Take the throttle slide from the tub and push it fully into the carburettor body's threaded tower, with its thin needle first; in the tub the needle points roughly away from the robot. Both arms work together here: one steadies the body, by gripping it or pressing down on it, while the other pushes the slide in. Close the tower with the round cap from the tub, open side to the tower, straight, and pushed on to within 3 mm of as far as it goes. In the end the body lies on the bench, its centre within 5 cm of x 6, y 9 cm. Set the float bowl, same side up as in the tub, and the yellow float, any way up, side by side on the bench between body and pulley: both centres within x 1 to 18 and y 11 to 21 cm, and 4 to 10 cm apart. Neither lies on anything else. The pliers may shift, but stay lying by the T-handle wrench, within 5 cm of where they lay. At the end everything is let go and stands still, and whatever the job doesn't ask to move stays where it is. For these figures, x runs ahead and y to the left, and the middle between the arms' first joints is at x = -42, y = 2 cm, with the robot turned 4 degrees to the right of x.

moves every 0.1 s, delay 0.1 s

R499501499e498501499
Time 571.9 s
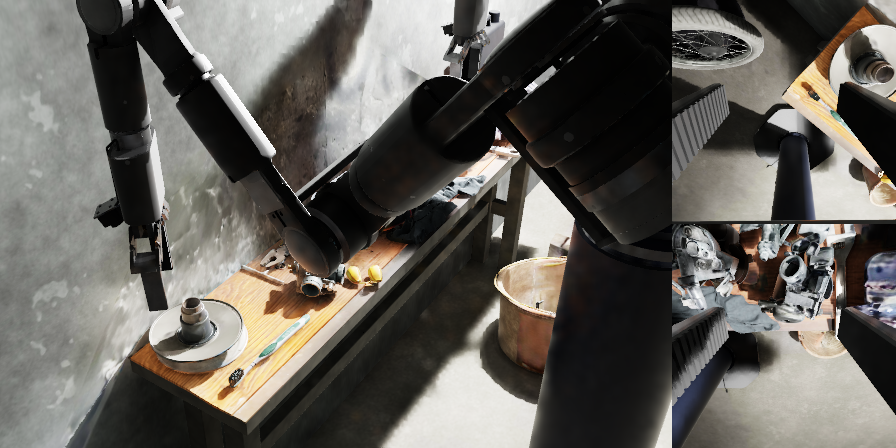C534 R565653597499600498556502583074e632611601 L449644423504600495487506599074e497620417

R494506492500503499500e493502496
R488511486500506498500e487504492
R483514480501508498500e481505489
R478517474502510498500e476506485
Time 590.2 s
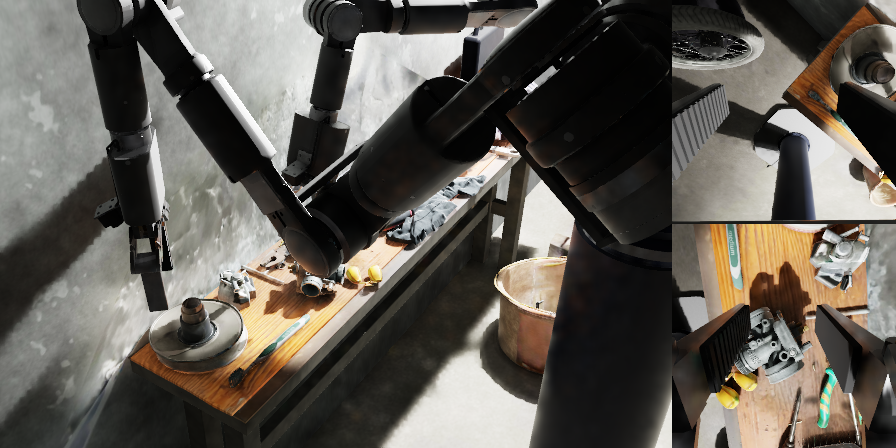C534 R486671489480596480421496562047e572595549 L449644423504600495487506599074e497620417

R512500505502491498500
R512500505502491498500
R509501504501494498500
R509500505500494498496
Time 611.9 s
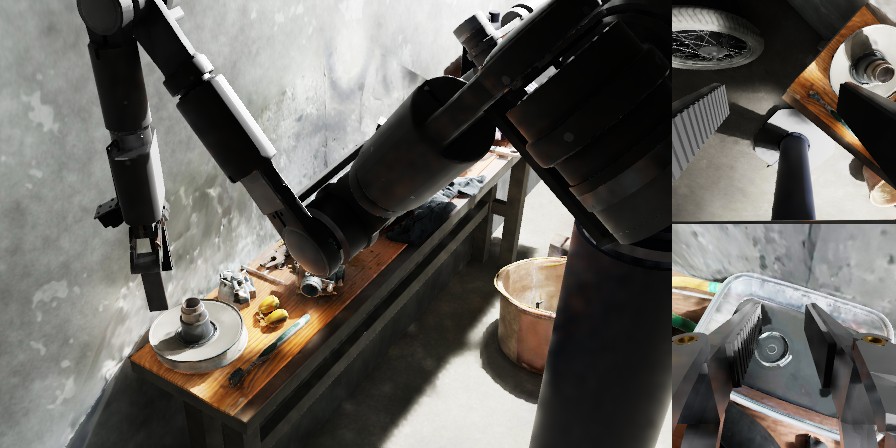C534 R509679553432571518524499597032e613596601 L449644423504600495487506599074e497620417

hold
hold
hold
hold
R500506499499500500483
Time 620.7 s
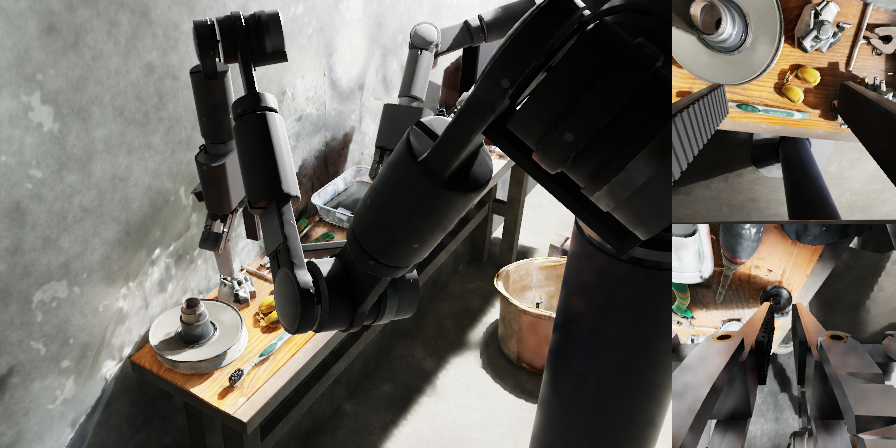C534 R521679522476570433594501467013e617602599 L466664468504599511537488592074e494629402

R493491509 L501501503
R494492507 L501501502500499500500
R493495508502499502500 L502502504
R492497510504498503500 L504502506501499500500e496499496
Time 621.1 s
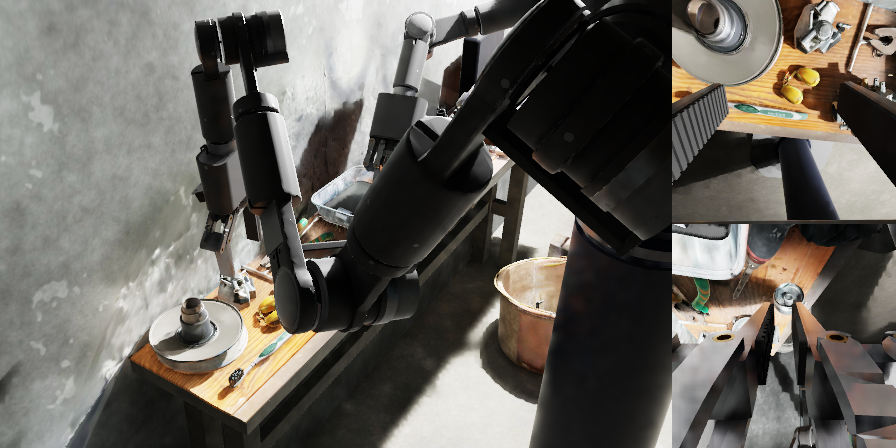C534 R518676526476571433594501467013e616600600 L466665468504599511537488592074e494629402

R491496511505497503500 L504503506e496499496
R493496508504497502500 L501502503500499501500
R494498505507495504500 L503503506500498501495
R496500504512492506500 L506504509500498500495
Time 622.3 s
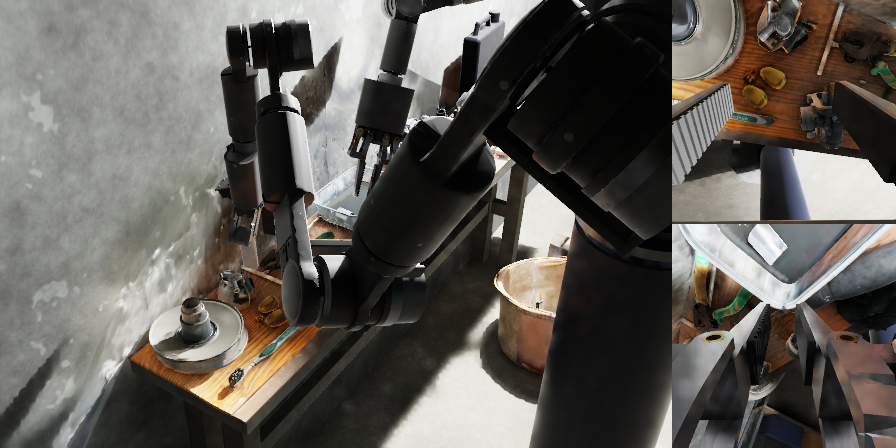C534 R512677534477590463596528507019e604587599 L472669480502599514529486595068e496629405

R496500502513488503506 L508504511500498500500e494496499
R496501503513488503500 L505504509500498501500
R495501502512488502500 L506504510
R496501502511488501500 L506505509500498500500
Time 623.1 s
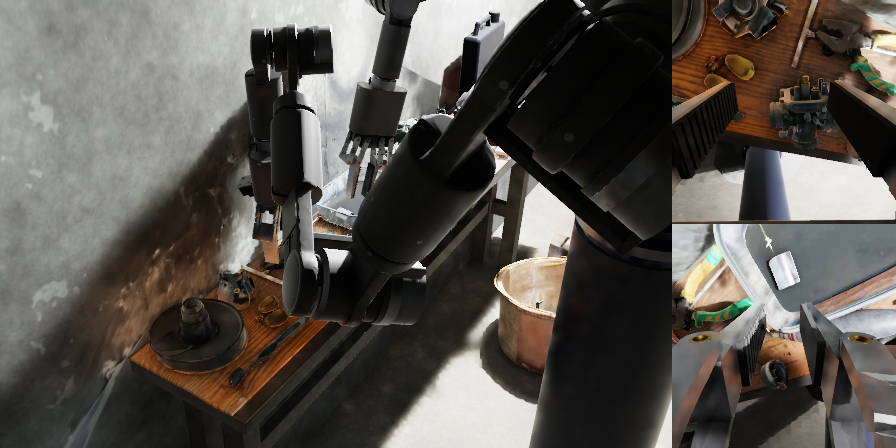C534 R511678536480597486586524544026e593579593 L478672488501599515524485596064e495628407

R497500500507493500500 L502502505500499500500
R498500501507493500500 L504502505500498500500
R497500501506494500500 L504502506e494497499
R498501500505494500500 L504502505e491495497
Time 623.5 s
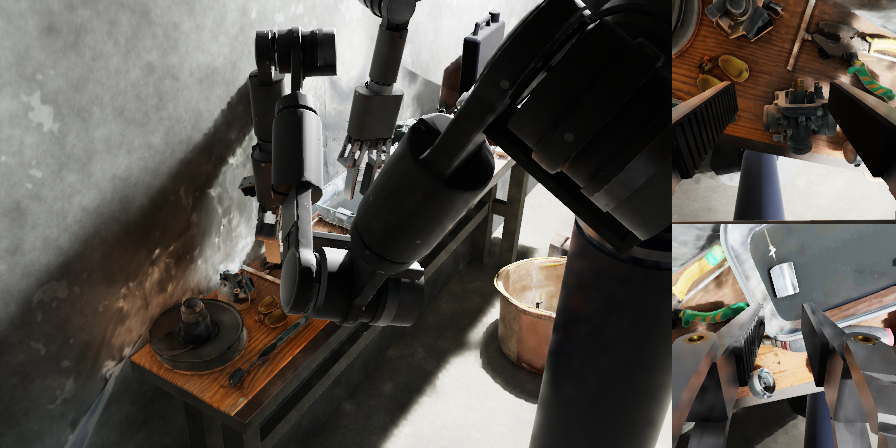C534 R510679537481598495581519555027e588576589 L479673490501599516522485596064e495627407

R498501501505495500505 L500501503500499501495
R499500501505495499505 L501502503500499501495
R499500500504495499500 L503502503
R498500500504496499500 L502501503500499500500e494496498
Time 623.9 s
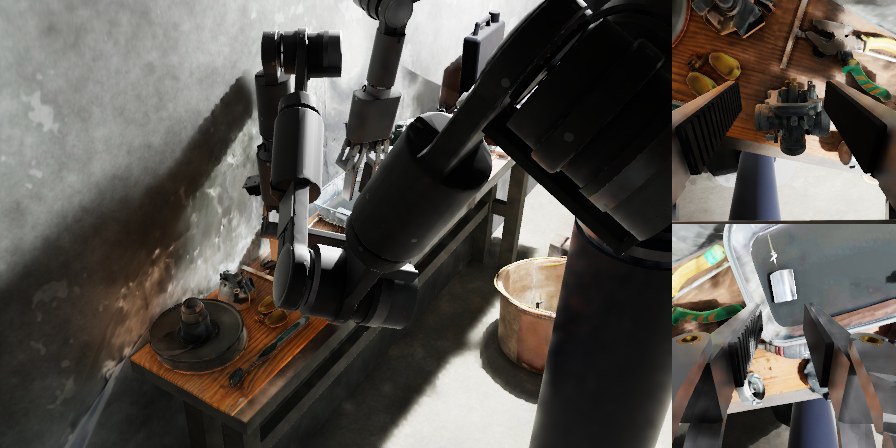C534 R509679538482598501577514562031e585575587 L480674491500599516522485596059e493626407

R499501500503497499500 L502501504e492495497
R499500500503497500500 L500501502
R499500501503497500500
R499500500502497500500 L501501501
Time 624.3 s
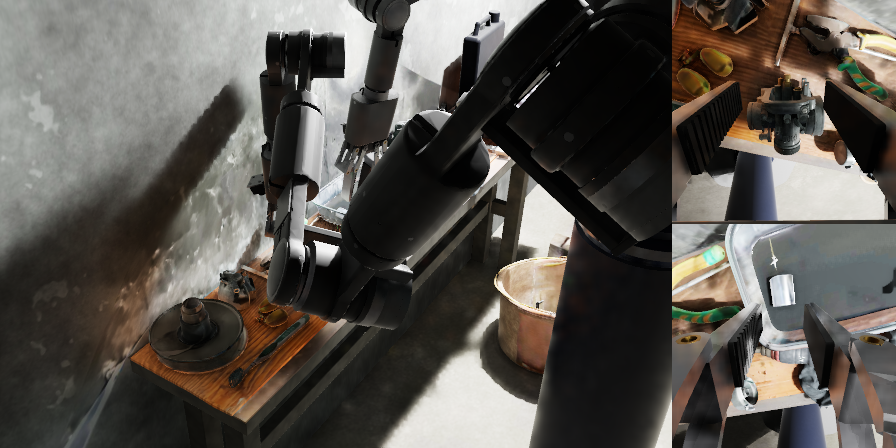C534 R509680539483598505574510567031e583574584 L481675493500599516521485597059e492625407

R499500500502498500500 L501501502501499500500
R499501500502498499500 L501501502e493496497
R499501500502497499500 L501501502e492495498
R499500500502498500500 L498500500
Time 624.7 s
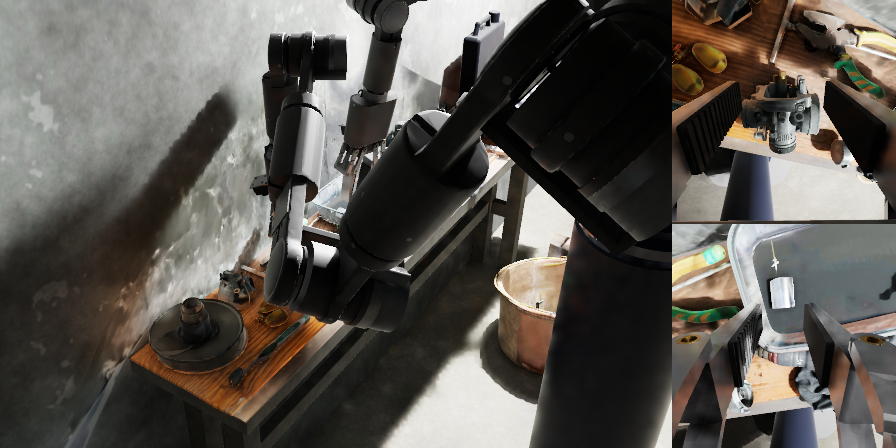C534 R509680539483598507572507569031e582574583 L482675494500599517520484597059e491624407

R500500500502498500500 L501500501
R500500500502497499500 L502501502
R499500501502497499500 L501501503
R499500500502498500500 L501501502
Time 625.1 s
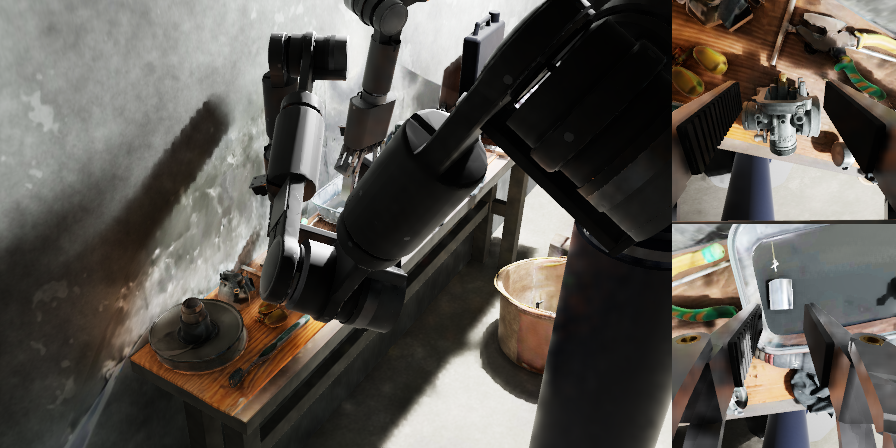C534 R509680539484598510569504572031e581573581 L482676494500599516520484597059e490624407

R499500500502498500500 L502501502500499500500
R499500500502498499500 L501500502
Le496497499
Le495497498
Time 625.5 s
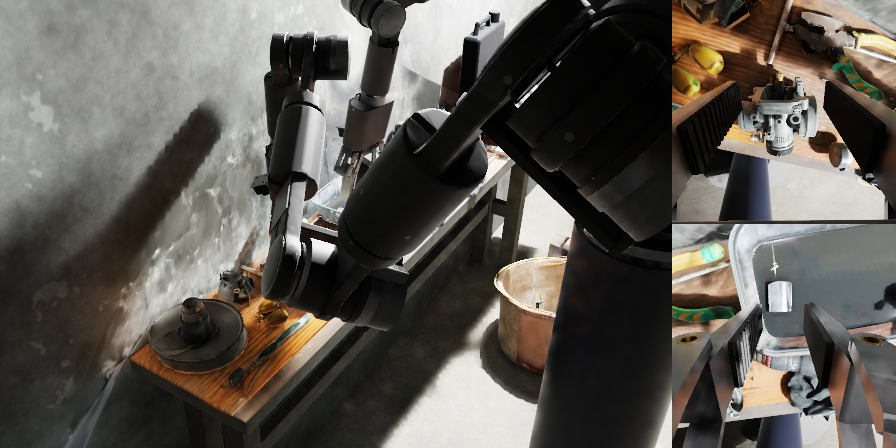C534 R508680539484598512567502574031e580573580 L482676495500599517519484597059e490624407

hold
hold
hold
R500506501 L500502500
R500512502501499500500 L500504501
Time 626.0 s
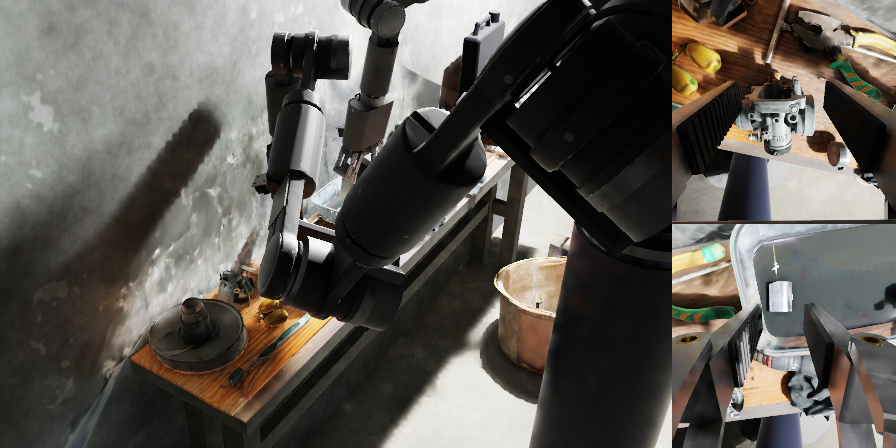C534 R508680540484598512567501574031e580573580 L482675495499599517519484597059e490623407

R501514502 L500505501
R501515500500499500500 L499504500
R500515501 L499504500
R501515501 L500504501
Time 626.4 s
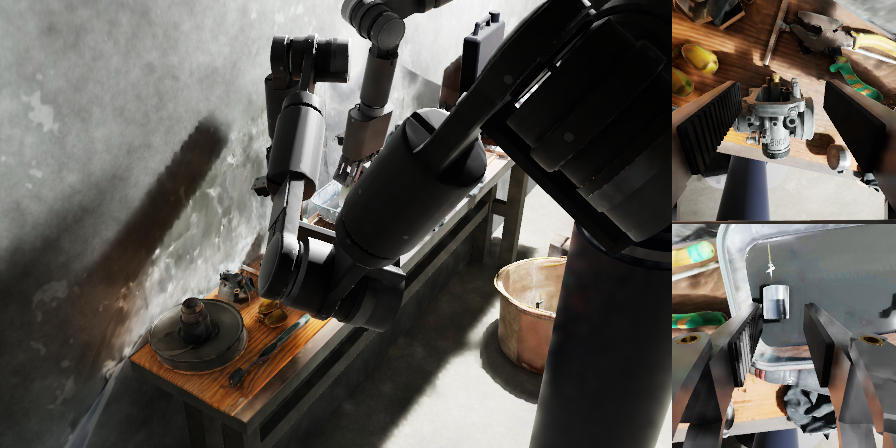C534 R508685541484598513566501575031e580576579 L482677496500599517519483597059e490623407

R501513501500499500500 L500504500
R501510500 L499509501
R501507500 L499513502500501500500
R501504500 L500508500
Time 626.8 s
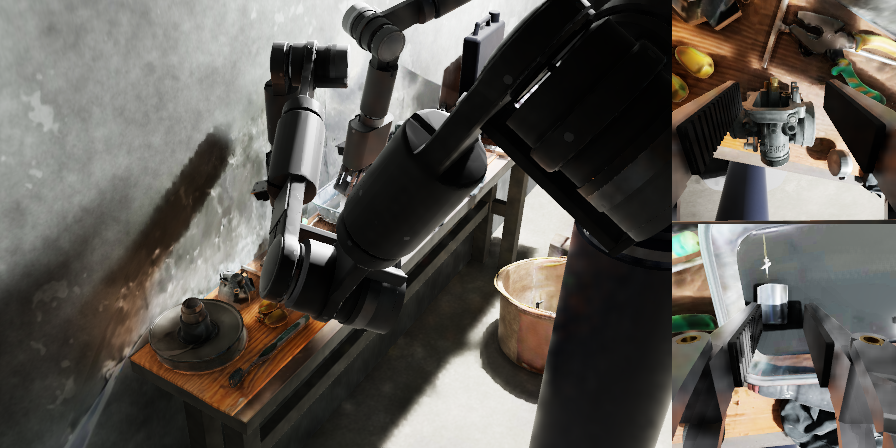C534 R508690541483598513565501576031e580578578 L482680496500599517519483597059e490624407

R503502501 L500508500
R504501503 L500513502
R503501503 L500509500
R503501503 L500509500
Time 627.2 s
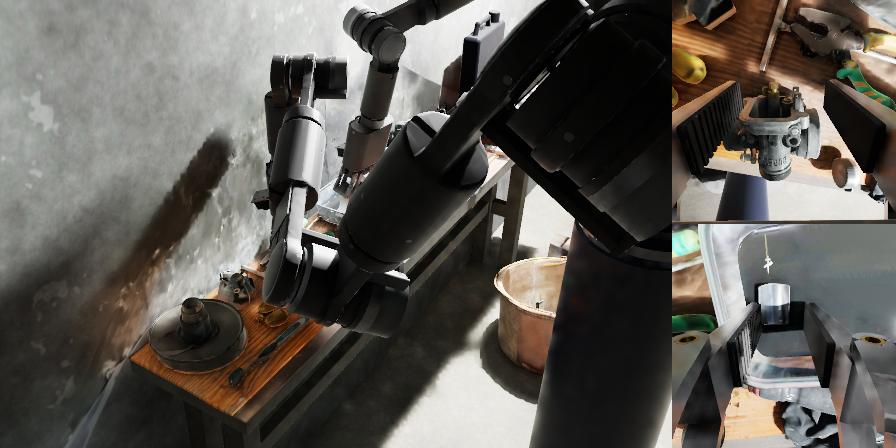C534 R508691541483598513565502576032e580579579 L482684497500599517519483597059e491625406

R504501504 L500512502
R503501503 L501509500
R500501500500499500500 L501507500
R498501497500497500500 L500509501
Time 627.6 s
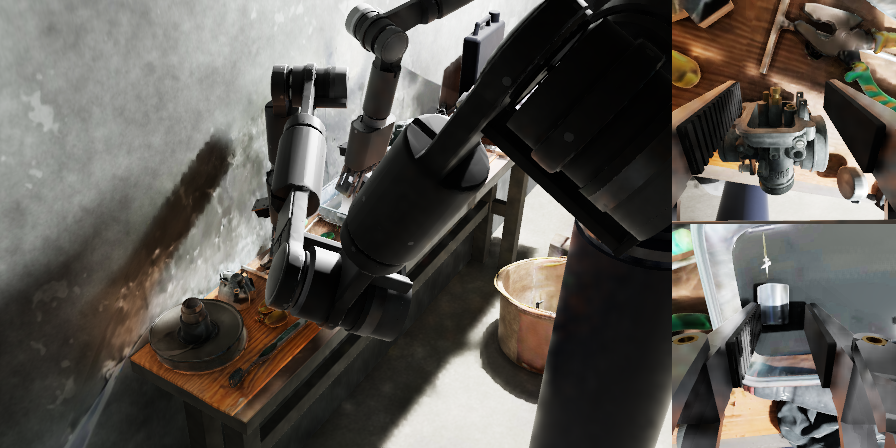C534 R508691542483598512565502576032e581579580 L481688497499599517519483597059e492625406

R498502497 L500507500
R499504497500498499500 L500503500
R500505499 L500502500
R500506499 L500502500
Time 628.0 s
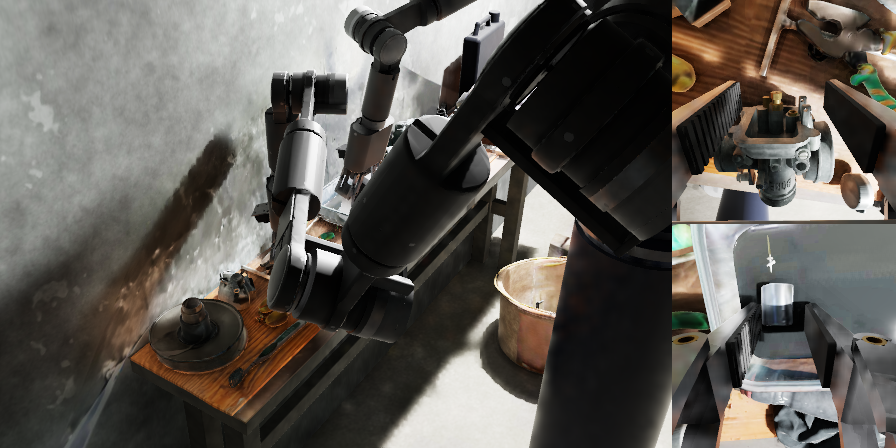C534 R508692542483598512562501578032e581579579 L481690497499599517519484597059e492626405

R501506500 L500502500
R501506500 L500502500
R500504500500500500484 L500501500500500500460
R501502500500500500484 L500501500500500500460
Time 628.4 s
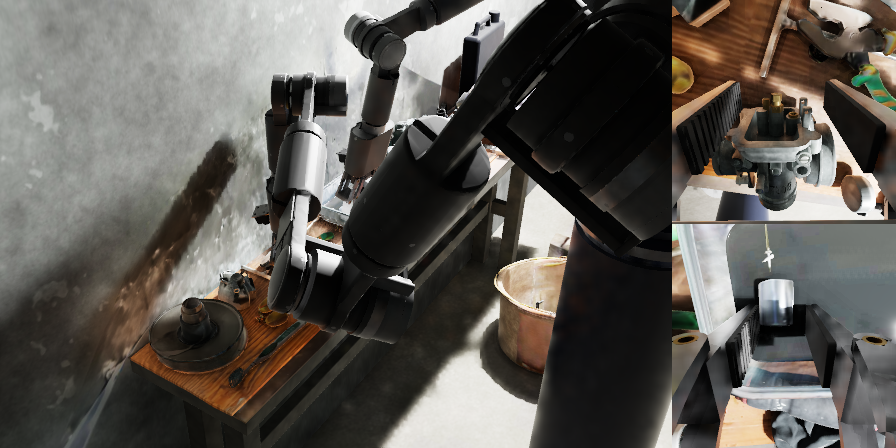C534 R509694542484598512562501578029e581580579 L481691497499599517519484597053e492626405

R501500499500500500490 L500500500500500500460
R500500499500500500495 L500500500500500500465
R500501500500500500495 L500500500500500500465
R500501500500500500495 L500500500500500500464
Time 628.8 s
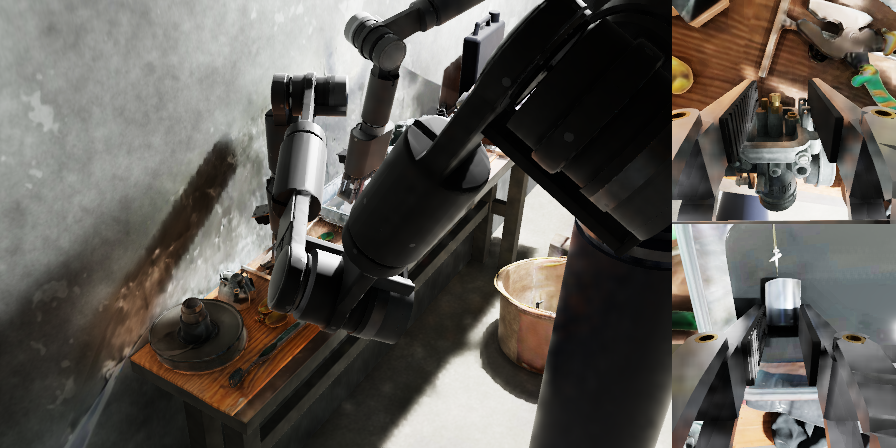C534 R509694542483598512562501578022e581580579 L481691497499599517519484597037e492626405

R500494500500500500505 L500499500
R501488500 L500497500
R500486499 L500496500
R499485500 L500496500
R499486500 L500496501
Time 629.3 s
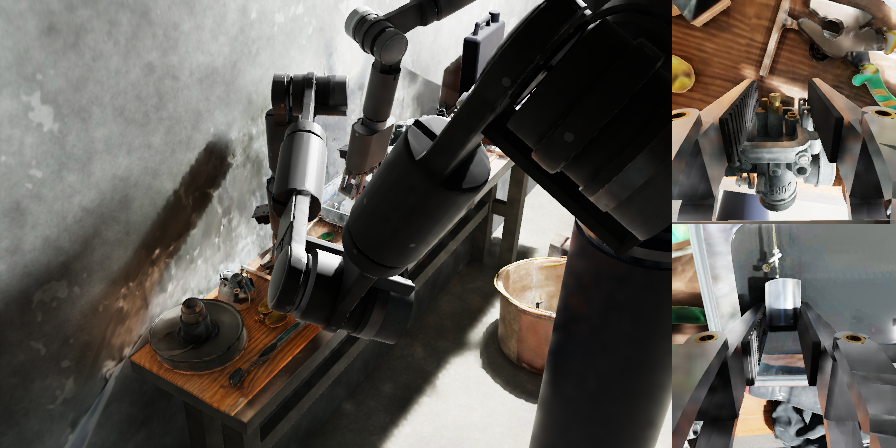C534 R509691542484598513562500579022e581578579 L481690497499599517519484597037e492626405

R499487500 L500496501
R499488500 L500496501
R499493500 L500497501
R500494499 L500498501
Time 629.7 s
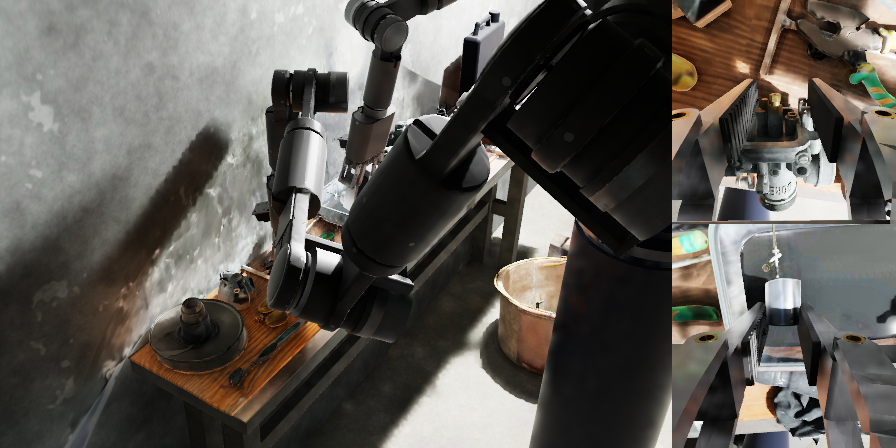C534 R509686542483598513562500579022e581575580 L481689497499599517520484597037e492626406

R502493498 L500497500
R501492498 L500497500
R501492498 L500498501
R501493498 L500498501
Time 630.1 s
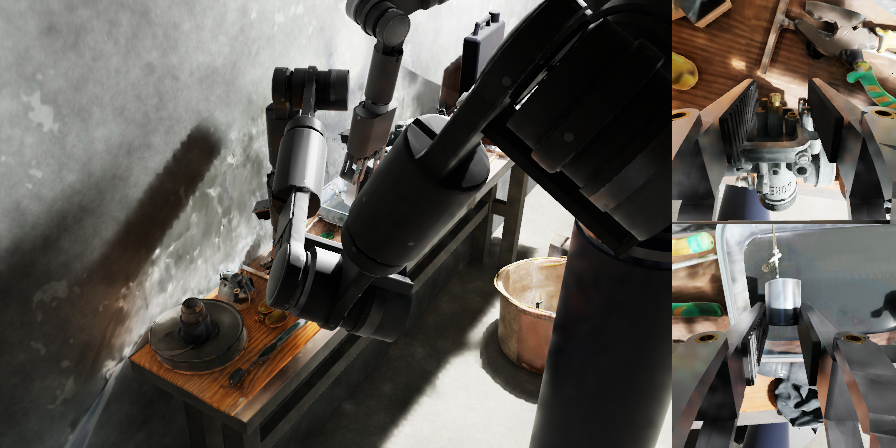C534 R510683541484598513562500579022e581574581 L482688497499599517520484597037e492626406

R501494499 L499498500
R500495499 L500498500
R500495498
R500495498 L500499500
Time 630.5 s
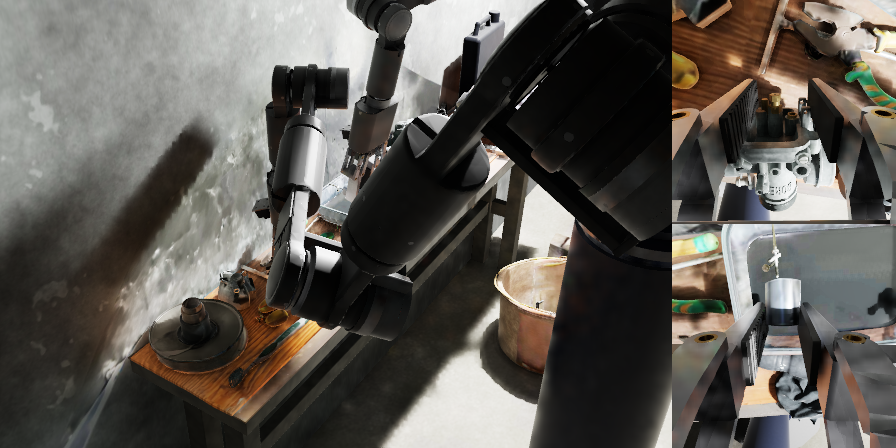C534 R510681540483598513562500578022e581572581 L482688497499599517520484597037e492625406

R500496499e502502502 L499498500
R501497499e502503502 L499498500
R500496499
R501497499 L500499500
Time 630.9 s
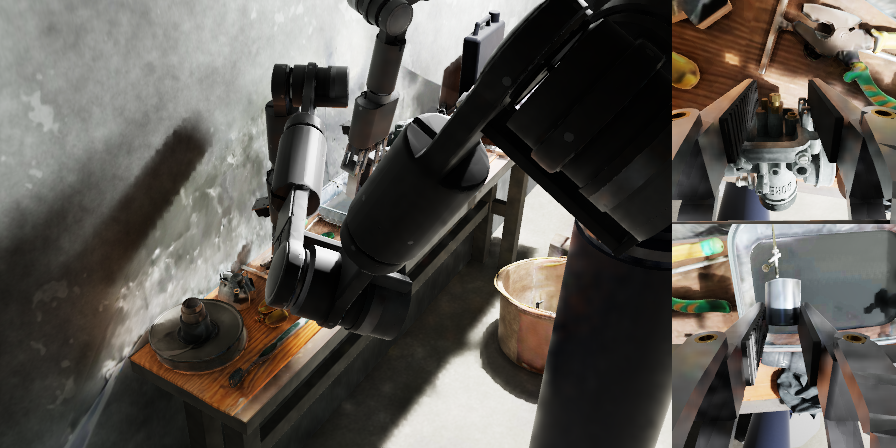C534 R510679540483598513562500578022e581572582 L481687497499599517520484597037e491625406

R500498499
R500498499
R500497499
R500497499 L500499500
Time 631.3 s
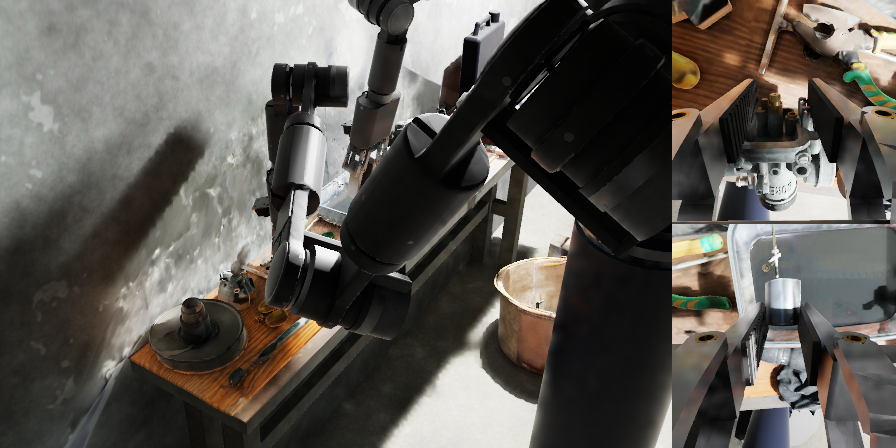C534 R511678540483598513562500579022e581572582 L481687497499599517520484597037e491625406

R500498499
R501498499 L500499500
R501497499
R500497499 L500499500
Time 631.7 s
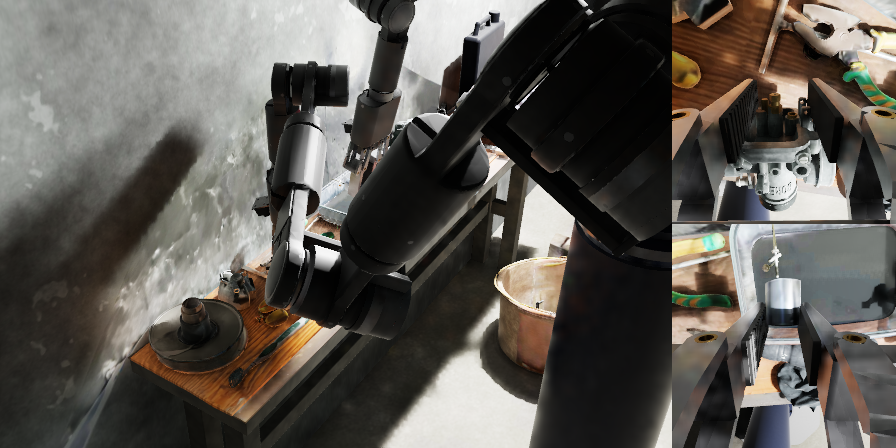C534 R511677539483598513562500579022e581571582 L481687497499599517520484597037e491625406

R500497499
R500498500
hold
hold
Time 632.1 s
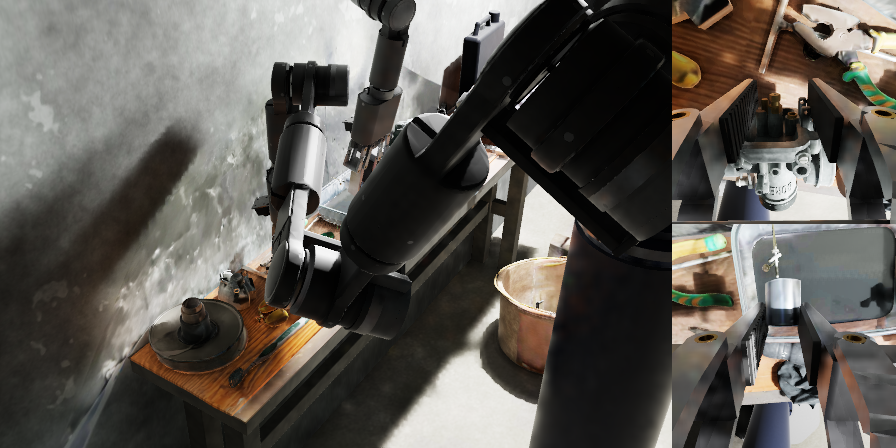C534 R511677539483598513562500578022e581571582 L481687497499599517520484597037e491625406

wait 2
R502500494498496499500 L500499500501498499490
R504500488497492497500 L500500499502496498490
R505500487497492497500 L501501498502495498490
R503500489497494498500 L501501498502495498490
R503500490497493498500 L501501499502496498490
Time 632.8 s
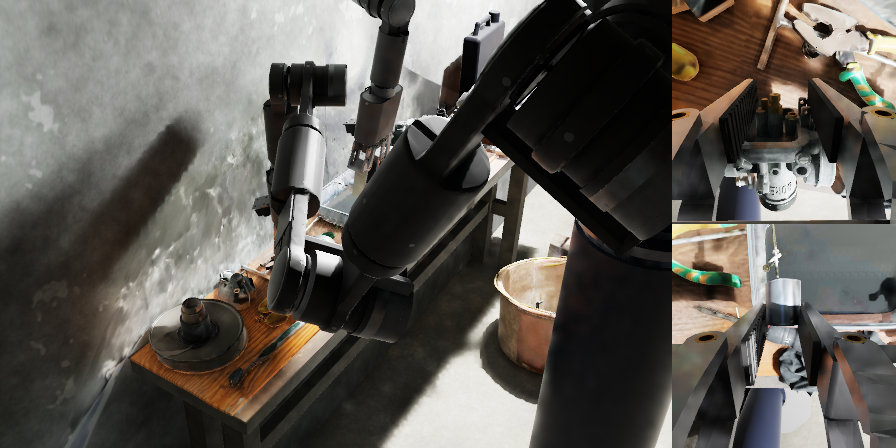C534 R513676535486599508553501584022e581571582 L482686497501598519514481597037e492626405

R504501487496492497500 L500500499502495498490
R504501487496492497500 L500500498502494498490
R503501490497493498500 L500501498502495498490
R504501489497493499500 L500501498502496498490
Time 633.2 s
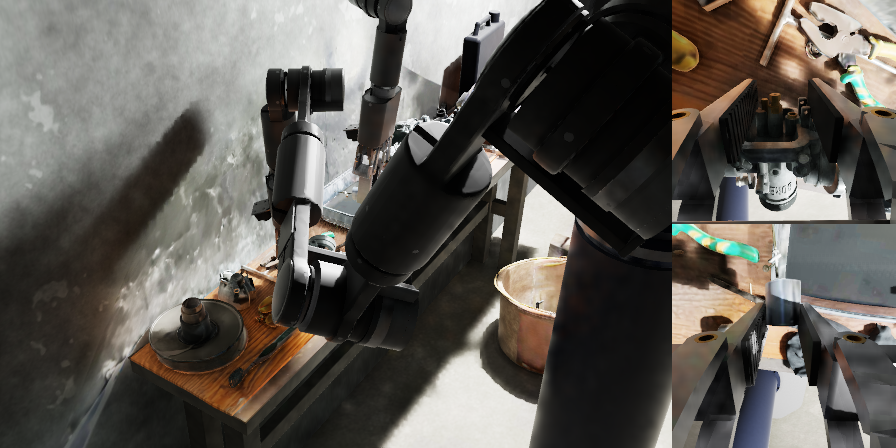C534 R515676530489599501543504590022e581572582 L482686497502598522507478597037e493628402

R505501487496492498500 L500501498502495498490
R505500487496491498500 L500501498502494497490
R503500489497493499500 L501501499502495497490e497501493
R503501489497493499500 L501501499502496498490e496501492
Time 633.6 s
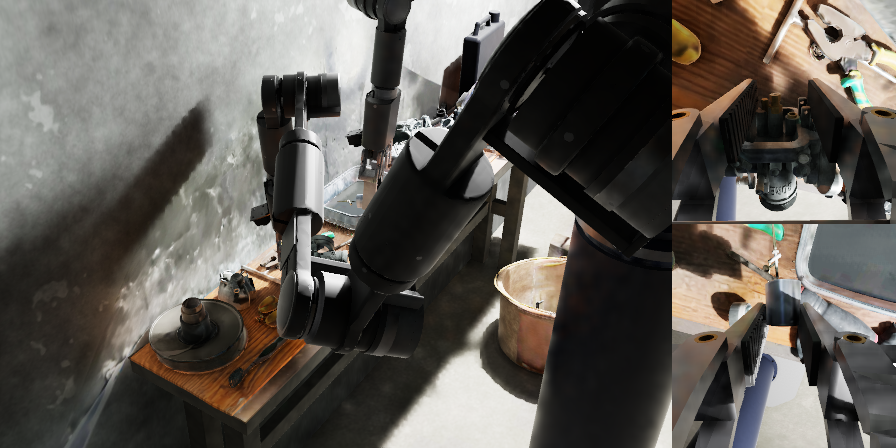C534 R517676525492600494531508595022e581574582 L482687496504597525499475597037e494630400

R505501487496492498500 L499500498502495498490
R505500487496492498500 L500500498502494498490
R504501490496493499500 L500501498501496498490
R503501489496493499500 L501501498501496498490
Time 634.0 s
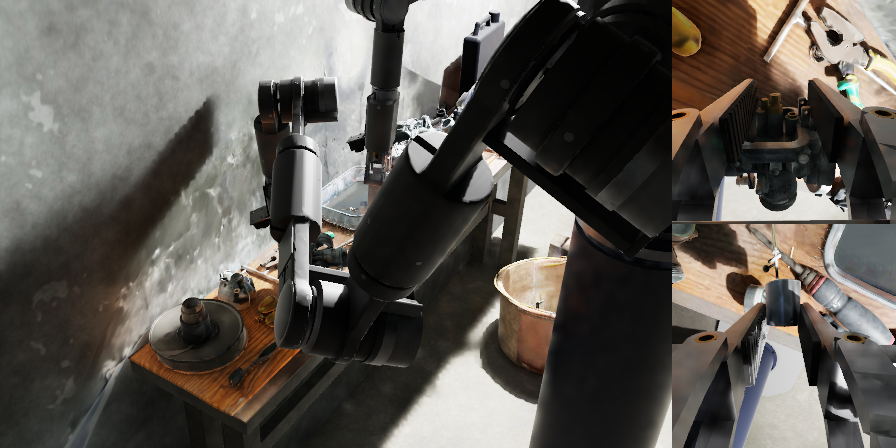C534 R518676520495599488520513597022e582575582 L482687496505596528492473596037e494631397

R504501488496492499500 L500500499502495497490
R505501486496492499500 L501501498502495497490
R504501489496494499500 L499501498502495498490
R504500489496493499500 L500500499502495498490
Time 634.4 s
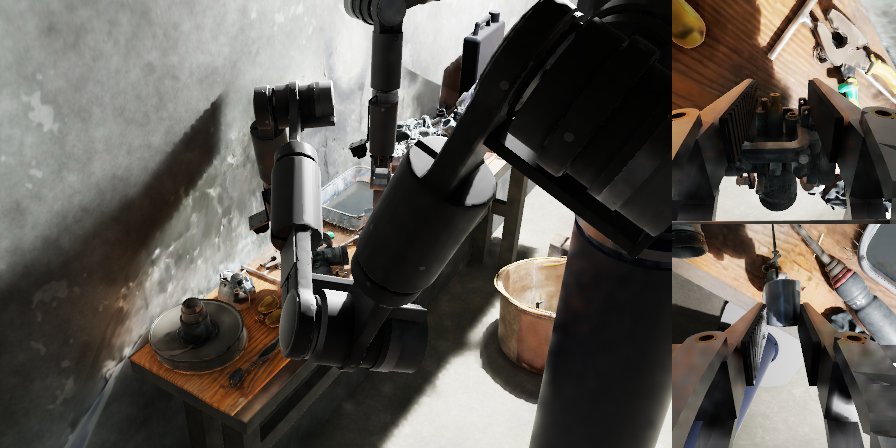C534 R520676515498598482509518598022e582578581 L483687495506595531484471594037e495633396

R504500487496491500500 L500500498502495497490
R504501486495492500500 L501501498502495497490
R504501489496494499500 L500501498501495498490
R504501489496493499500 L501501499501496497490
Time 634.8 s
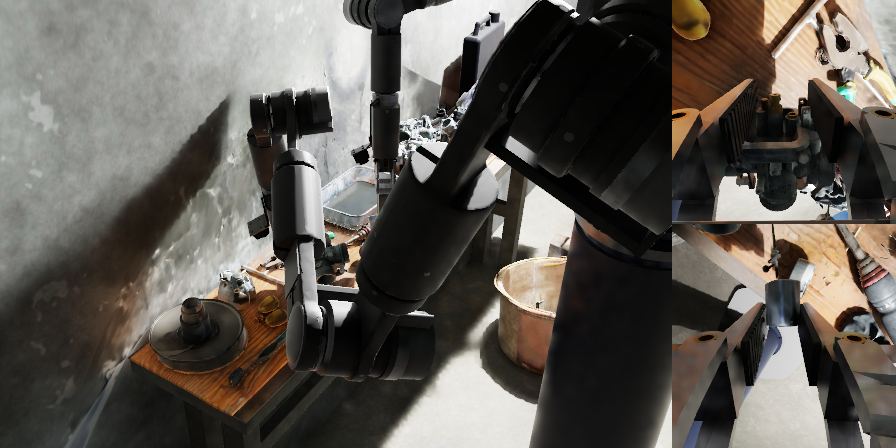C534 R522676510501597475497525597022e582580581 L483687494507594533477469592037e497635393

R504501487495491500500 L500500499502495496490
R504501487495492500500 L500500498502494497490
R503501490496494500500 L501501498502496498490
R499502492497496500500
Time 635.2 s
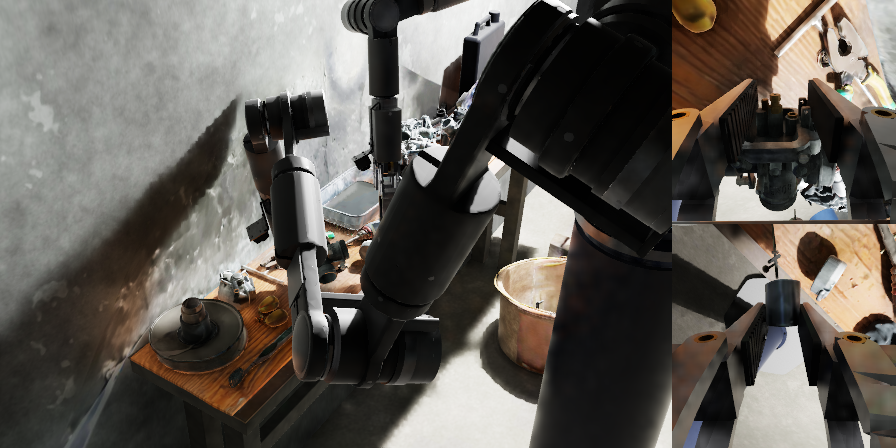C534 R523676505505595469485531594022e582582579 L483687494509593536469468590037e499636392

R495502492498497500500
R495501492
R495501495
R494502497
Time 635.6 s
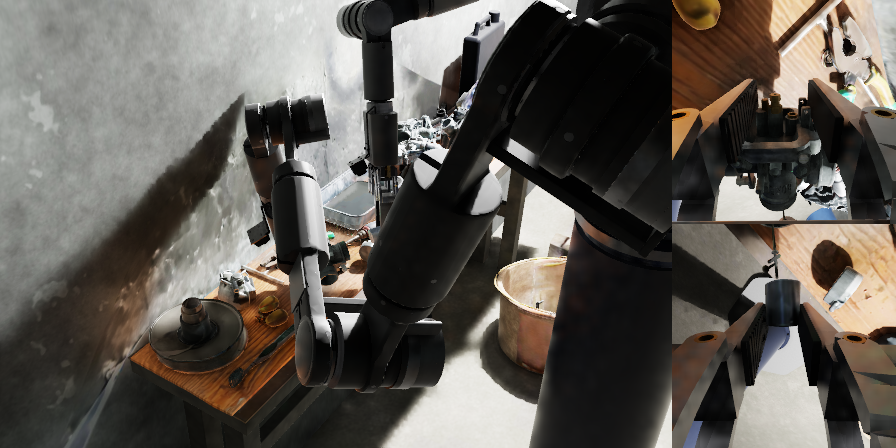C534 R521677503506594467482533593022e581584577 L483688494509593537468468589037e499637391

R494502497
R495501497
R495501498
R495501498
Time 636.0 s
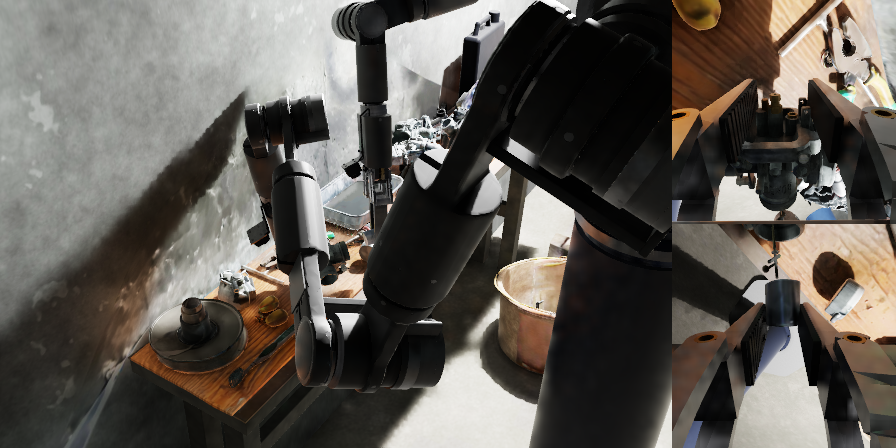C534 R519677502506594467482533593022e579584574 L483688494509593537468468589037e499637391

R496501498
R497501498
R497501499
R497501499
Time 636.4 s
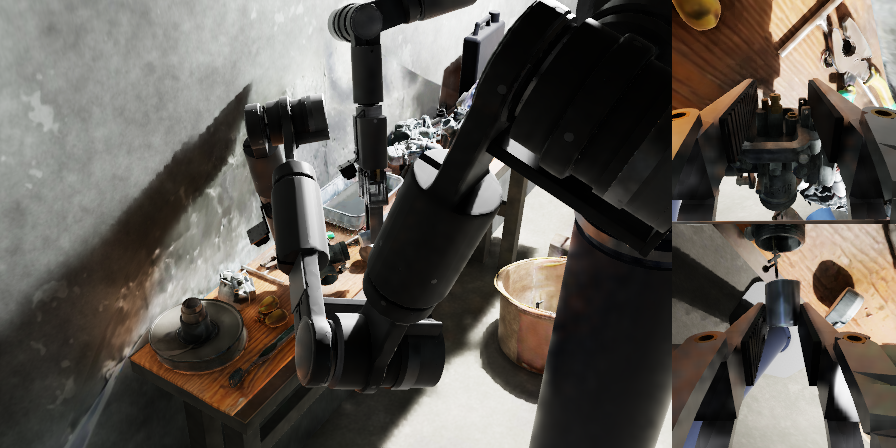C534 R517678501506594467482533593022e578584573 L483688494509593537468468589037e499637391

R498500499
R498500499
R498501499e500506497
R498501499e500506497
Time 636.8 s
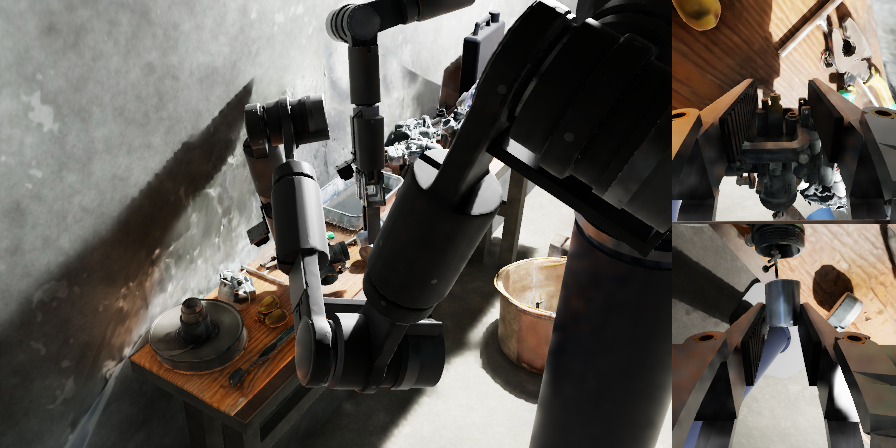C534 R516678501506594467482533593022e578585572 L483688494509593537468468589037e499637391

R498501497
R498500499
R498500499
R498501499
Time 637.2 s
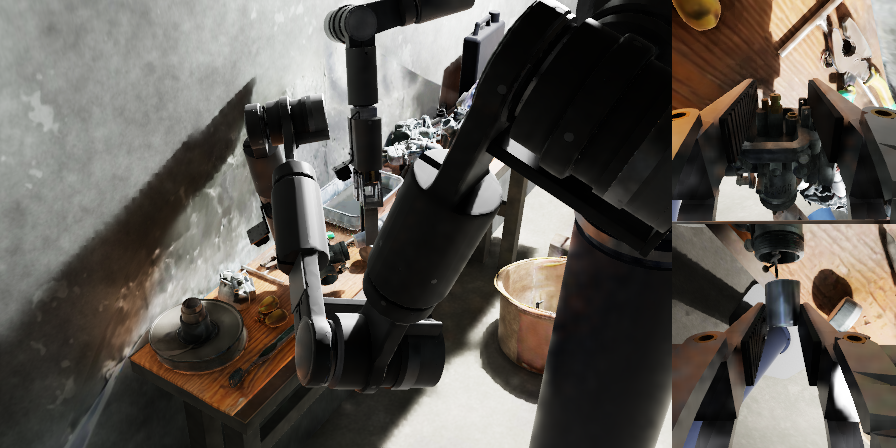C534 R515678501506594467482533593022e577586571 L483688494509593537468468589037e499637391

R498501499
R498500499
R498500499
R498501499
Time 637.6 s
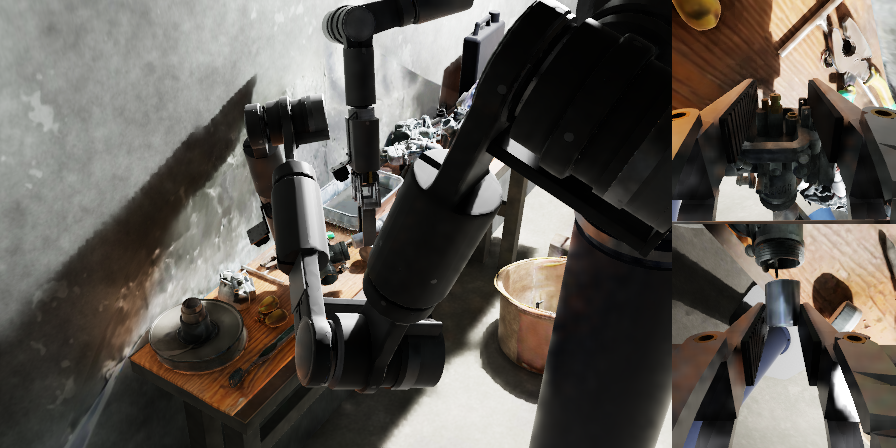C534 R514678500506594467482533593022e577586570 L483688494509593537468468589037e499637391

hold
hold
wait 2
R500501499499499500500
hold
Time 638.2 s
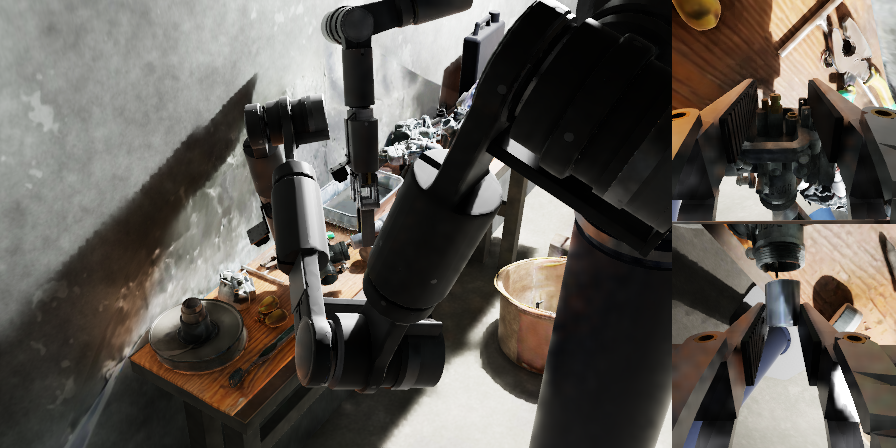C534 R514678500506594467482534592022e577586569 L483688494509593537468468589037e499637391

R500502499
R500502498
R500502498
R500503499
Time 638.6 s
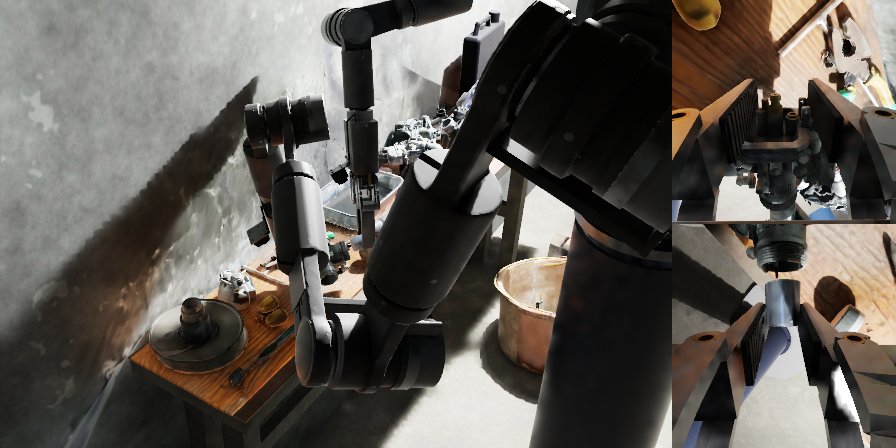C534 R514679500506594467481534592022e577586569 L483688494509593537468468589037e499637391

R500503499
R500502499
R499501499
R498501499
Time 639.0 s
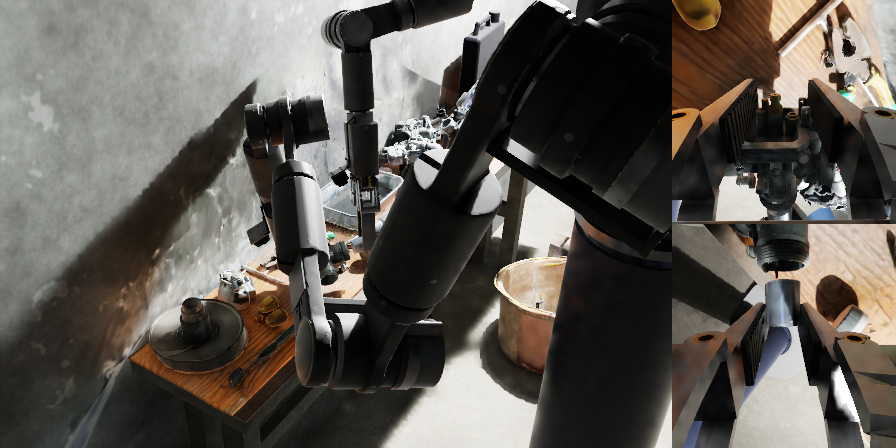C534 R514680499507594466482534592022e577587568 L483688494509593537468468589037e499637391

R498501498
R498502498
R498502499
R498501499
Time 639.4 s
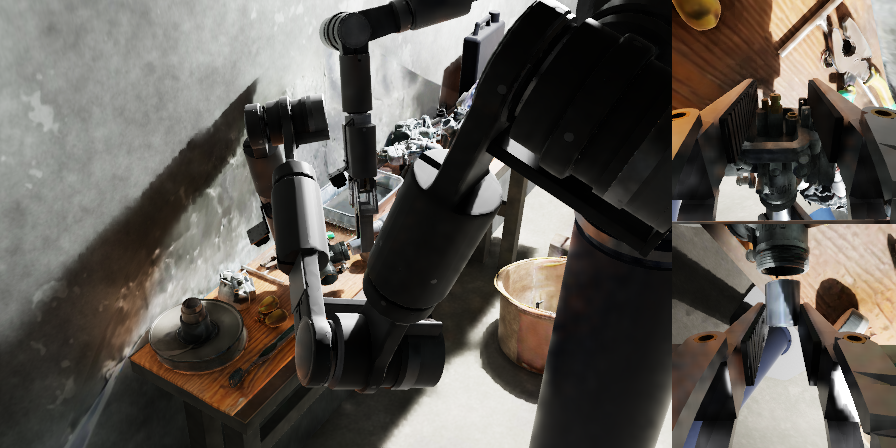C534 R514680499507594467482534592022e576587567 L483688494509593537468468589037e499637391

R498500499
R498500499
R498501499
R498501499
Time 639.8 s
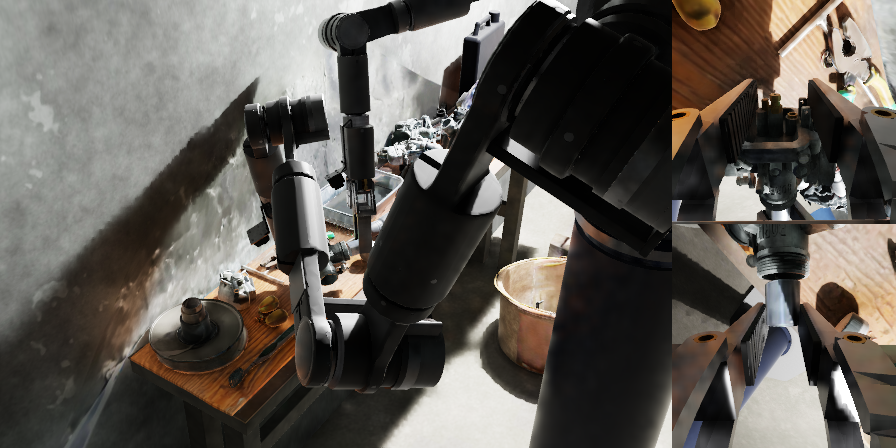C534 R513681499507594467482534592022e576587566 L483688494509593537468468589037e499637391

R498500499
R497500499
R497501499e500506496
R498501499e501506496
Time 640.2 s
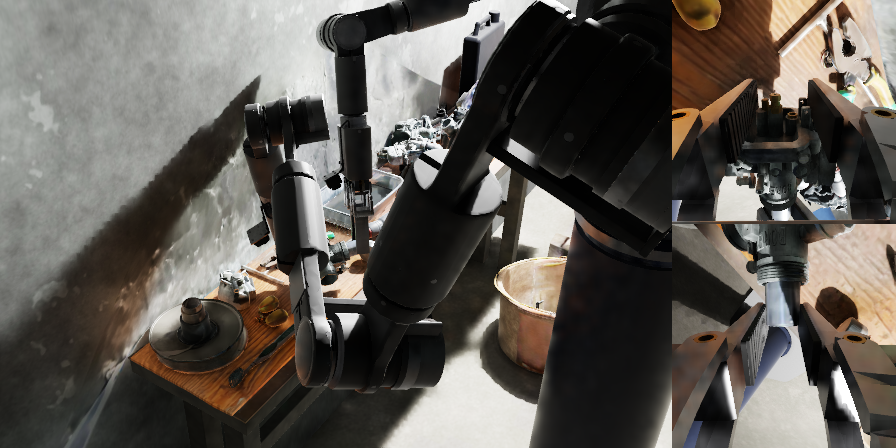C534 R511681499506594467482534592022e575587565 L483688494509593537468468589037e499637391

R498500497
R498500499
R498501499
R498501499
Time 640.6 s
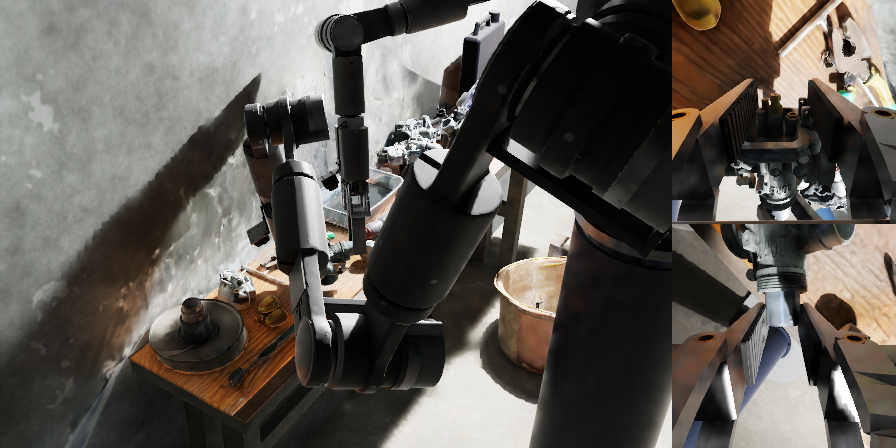C534 R510681498506594467482534592022e575588564 L483688494509593537468468589037e499637391

R498500499
R498500499
R498501499
R498501499
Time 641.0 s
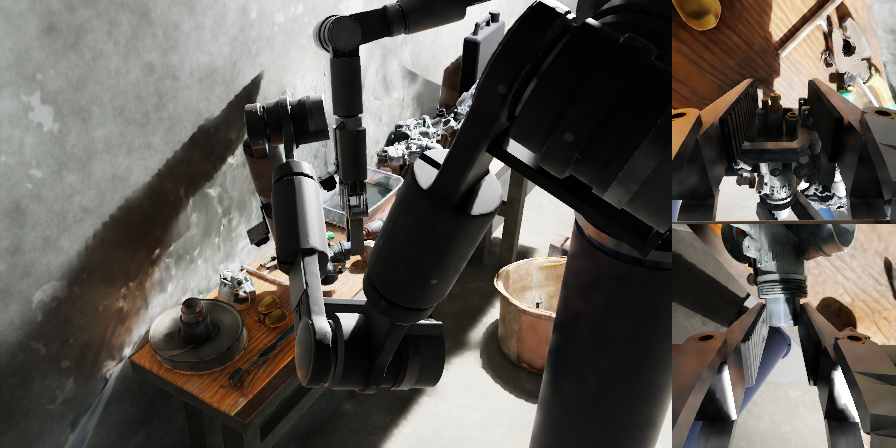C534 R509681498506594467482534592022e574588563 L483688494509593537468468589037e499637391

R497500499
hold
hold
hold
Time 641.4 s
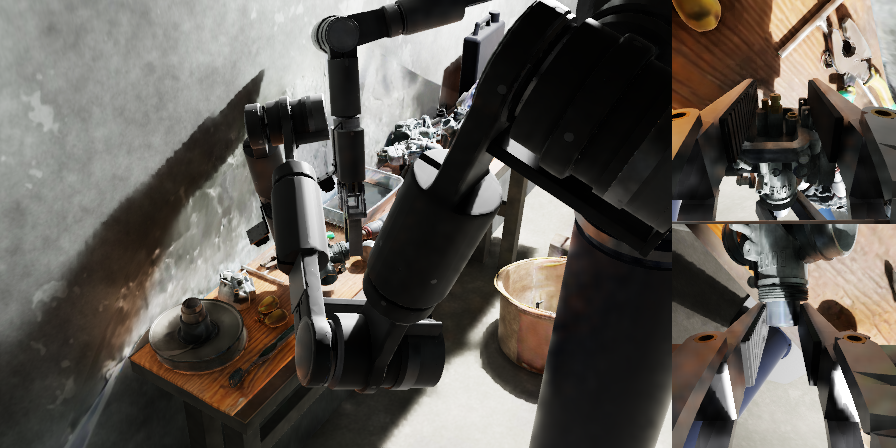C534 R509681498506594467482534592022e574588562 L483688494509593537468468589037e499637391

hold
R500500500500500500514
R500500500500500500510
R500500500500499500507
